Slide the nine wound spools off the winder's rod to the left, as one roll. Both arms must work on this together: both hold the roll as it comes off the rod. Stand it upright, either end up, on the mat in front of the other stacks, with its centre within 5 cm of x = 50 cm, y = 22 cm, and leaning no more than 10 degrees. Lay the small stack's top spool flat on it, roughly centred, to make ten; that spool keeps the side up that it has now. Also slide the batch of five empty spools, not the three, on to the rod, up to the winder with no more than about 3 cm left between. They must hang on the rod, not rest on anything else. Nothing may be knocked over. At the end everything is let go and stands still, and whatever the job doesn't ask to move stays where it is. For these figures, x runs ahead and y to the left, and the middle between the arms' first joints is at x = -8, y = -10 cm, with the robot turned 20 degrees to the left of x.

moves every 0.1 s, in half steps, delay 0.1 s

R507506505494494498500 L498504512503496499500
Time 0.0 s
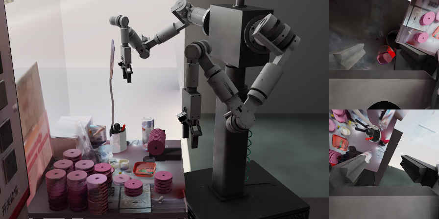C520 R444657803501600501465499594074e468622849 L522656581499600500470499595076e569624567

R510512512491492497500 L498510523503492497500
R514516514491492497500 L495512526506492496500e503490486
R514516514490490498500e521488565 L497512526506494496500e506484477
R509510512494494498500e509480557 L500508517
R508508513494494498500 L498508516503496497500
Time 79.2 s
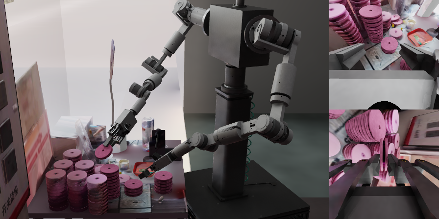C520 R428703677447553433467415459015e494643808 L476718638438567542555499583074e588627562

R502488494497496501490 L525498496500510500500
R503490492 L527496497500512500500
R502488490499498502490 L529498498500512500500
R502486488497496501490 L527498497500510500500
R504488489 L527498497500510500500
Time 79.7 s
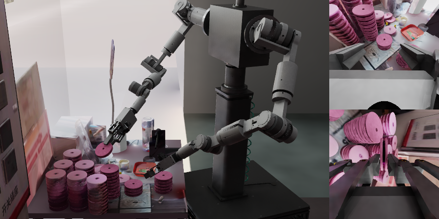C520 R429700675449551431469414459015e493643809 L484718637443566548563499577074e587621556

R503490491499498502490 L524498498499510502500
R503492486499496502490 L524498498499510502500
R503492480497496501490 L528502499500514500500
R504492478497496501490 L526502499498514499500
R504494478497496501490 L527500501498514499500
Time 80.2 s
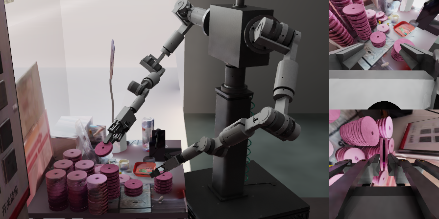C520 R429698672450550429471413460015e491641807 L491718637448566554572499570074e587617552

R502494482 L520500497500510500500
R503496480499496502490 L519504501500508500500
R504496476499494502490 L524510504500508500500
R505494474497496501490 L525510507499506502500
R506496472497496501490 L525510507500506500500
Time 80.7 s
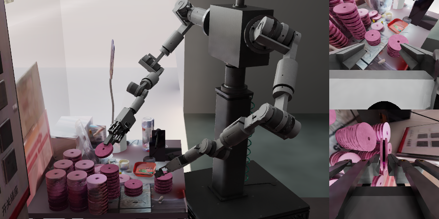C520 R430697666452548426474412460015e489640804 L497719638453566558578500563074e585613550

R505496474497494501490 L521516506
R503494474 L518518509
R503494474497496501490 L520520509500502500500
R505496474497494503490 L519518511
R504498484 L511510506
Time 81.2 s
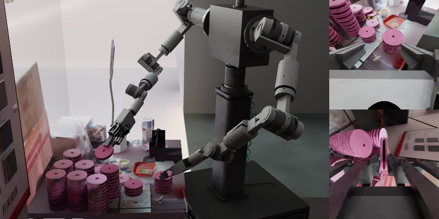C520 R432696659455546423477411461015e488638799 L502723640455567559579500561074e588616551

R502498494 L510512508500502500500
L510516508
L509516510
L509514510500502500500
L507512509
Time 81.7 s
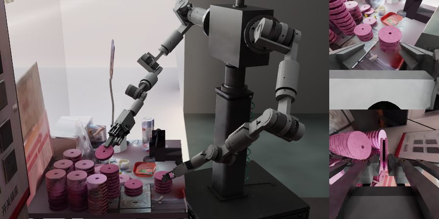C520 R432696658456545423477411461015e487637798 L505727642455567560580500560074e589619553

L506512506
L506508506
L507508505
L505508504
L504508506500502500500
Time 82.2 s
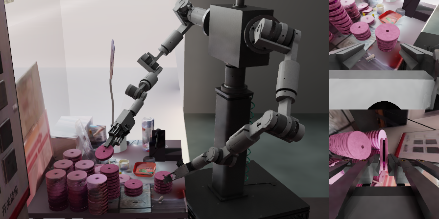C520 R432696658456545423478411461015e487637798 L506729644456567560580500559074e590621555

L504508506
L503506503
L503504503
L503506503
L503506503
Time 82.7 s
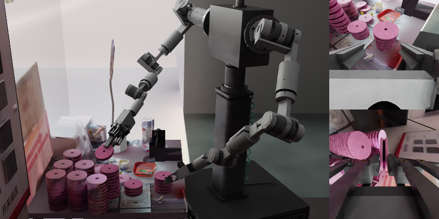C520 R432696658456545423478411461015e487637798 L507731645456567560581500559074e591622556

L503504503
L504502501
L504504501
L501504503500502500500
L501502503
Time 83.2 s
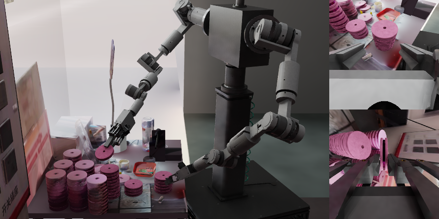C520 R432696658456545423478411461015e487637798 L508732645456567560581500559074e591623557

L504504501
L503504503
L501504503
L501504503
L503504503
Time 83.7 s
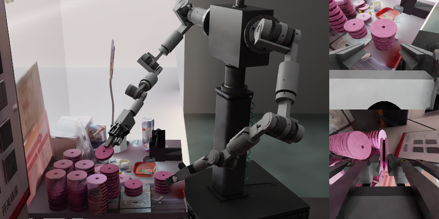C520 R432696658456545423478411461015e487637798 L509733646457567561581500558074e591623557

hold
hold
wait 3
R505510498
R508522495
R511524493
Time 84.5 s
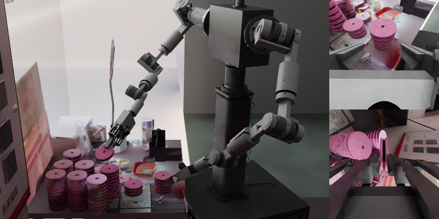C520 R432697657456545422478411461015e488637797 L509734646457567561581500558074e591624558

R510518495
R510520495
R510524495
R513524494
R510518495
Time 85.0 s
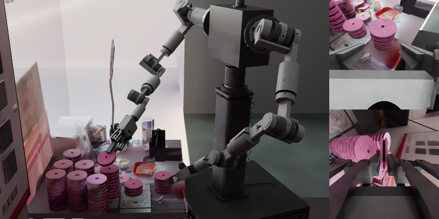C520 R435702656456545422478411461015e492638794 L509734646457567561581500558074e591624558

R508518496
R506524496
R505522498500500500514
R503516499500500500510
R501512503501500498508
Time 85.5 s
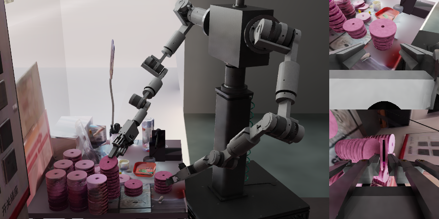C520 R436709655456545423478411461019e495638791 L509734646457567561581500558074e591624558

R501508503
R499506504500500500509
R499506504500500500509
R502504511500500500506
R506502517
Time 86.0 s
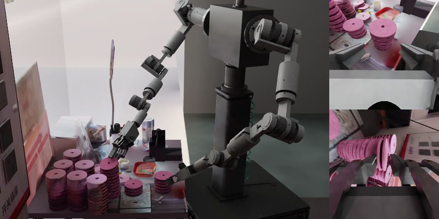C520 R437710655456545422477411461029e495638790 L509734646457567561581500558074e591624558

R508502520
R507502522
R510502521
R508504520
R507502522
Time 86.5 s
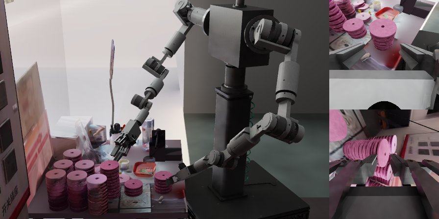C520 R439710660456545422477411461030e497641797 L509734646457567561581500558074e591624558

R507502522
R511496523
R511492521
R510492521
R508492518
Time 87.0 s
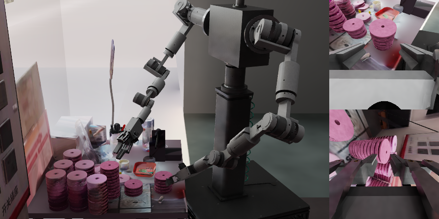C520 R442708665456545422477411461030e498644804 L509734646457567561581500558074e591624558

R509494516
R508494513
R505496510
R503498510
R505496510
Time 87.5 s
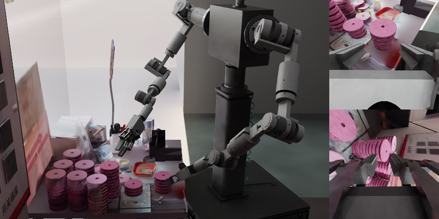C520 R444707669456545422477411461030e499646808 L509734646457567561581500558074e591624558

R505496510
R505496510
R504496508
R504496508
R504496508
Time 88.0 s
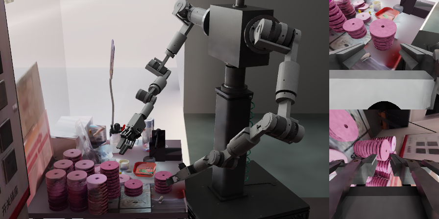C520 R445705671456545422477411461030e500646811 L509734646457567561581500558074e591624558

R504498506
R502500505
R502498505
R502498505
R501498504
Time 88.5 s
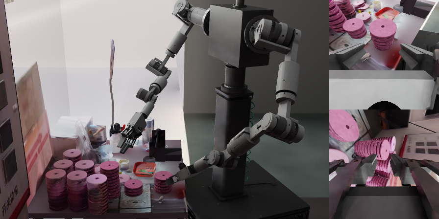C520 R446705673456545422477411461030e501647813 L509734646457567561581500558074e591624558

R501498504
R502498505
R503500503
R503500503
R502498505
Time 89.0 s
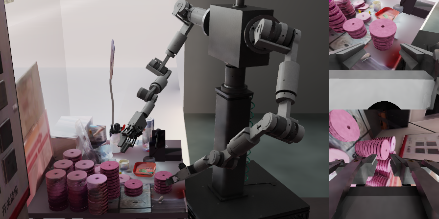C520 R446704673456545422477411461030e501647814 L509734646457567561581500558074e591624558

R502498505
R501498504
R501498504
hold
hold
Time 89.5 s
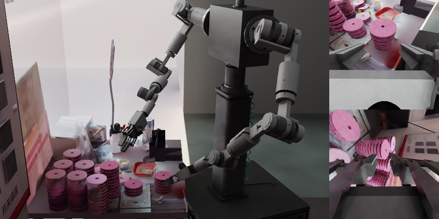C520 R447703674456545422477411461030e501647816 L509734646457567561581500558074e591624558

hold
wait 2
R511496498503498499469
R523492496505496498469
R526490492505494498481
R526490492507494498500
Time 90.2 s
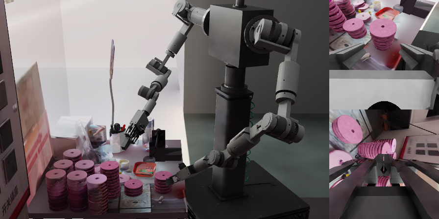C520 R450703674458547423477412458000e500647816 L509734646457567561581500558074e591624558

R524490494507496498500
R526490492506496496500
R519494494505496498500
R519494494505496498500
R524492494505494498500
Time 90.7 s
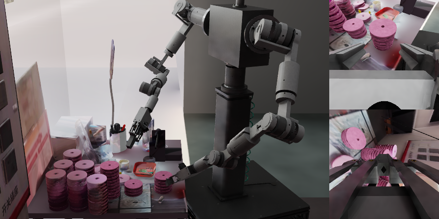C520 R456701673463553424477415452000e497646815 L509734646457567561581500558074e591624558

R526490492507494498500
R525492494507494498500
R526492492506494496500
R526492492508494496500
R517494495
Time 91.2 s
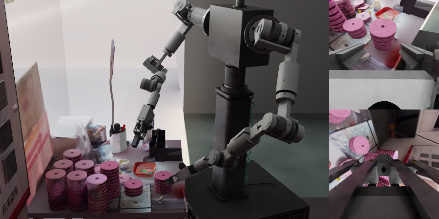C520 R463699671468559426478419446000e494644813 L509734646457567561581500558074e591624558

R517498495503498499500
R525500494505496498500
R531500492505494498500e488492487
R528498493505494498500
R525498494507494498500
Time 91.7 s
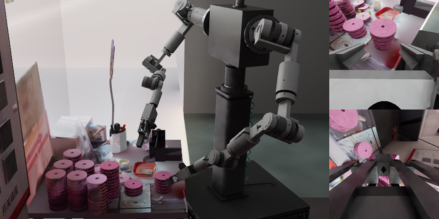C520 R469699670472563427479422441000e492643810 L509734646457567561581500558074e591624558

R528498493507496498500
R517498495
R517502495503496499500
R524506494505494498500
R527506495505496498500
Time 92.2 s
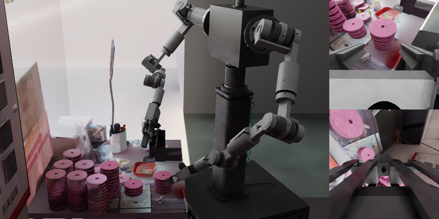C520 R475699669476566429480425437000e492642807 L509734646457567561581500558074e591624558

R527506495505496498500
R527506495505496498500
R528504493505496498500
R521504495505496498500
R518506496505496498500
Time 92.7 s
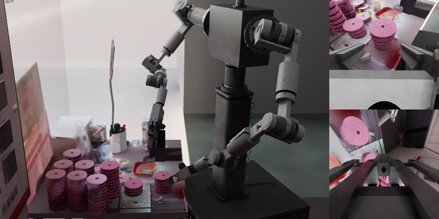C520 R482700668480570432481429432000e492641803 L509734646457567561581500558074e591624558

R523510496505496498500
R527512495505494498500
R525510494505494498500
R525510494505496498500
R525510496505496498500
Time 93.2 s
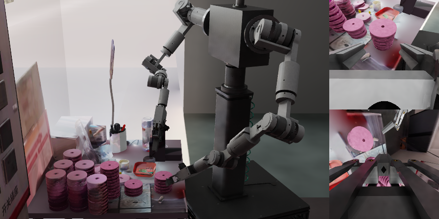C520 R487703667484574434483433428000e492641800 L509734646457567561581500558074e591624558

R522516497
R516522497
R515524499
R515522501502498501500
R513520500
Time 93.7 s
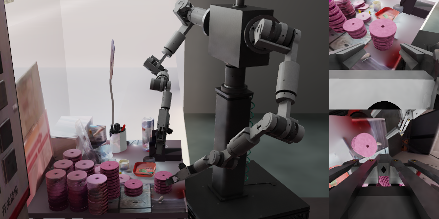C520 R492708666486576436484435426000e495641797 L509734646457567561581500558074e591624558

R511518500
R506518500
R504518499
R504514501
R504512501
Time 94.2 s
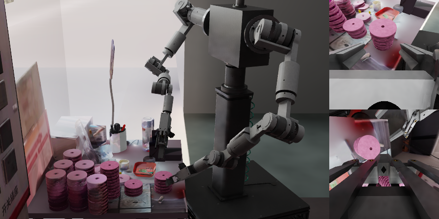C520 R494713666487576436484435426000e497642797 L509734646457567561581500558074e591624558

R502512501
R504512501
R502510501
R502510501
R502508501
